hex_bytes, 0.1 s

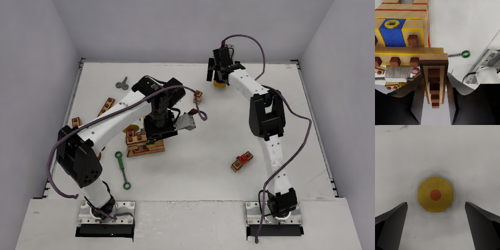R 169 905 763, 10 71 70, 99 0 -14, 85. L -116 777 394, 1 100 1, 21 1 -98, 31. Camera 965, 1 87 49, 100 -1 0

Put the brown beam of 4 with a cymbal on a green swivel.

80080080080080080011F7FE7FD80F7F37ED807FFF
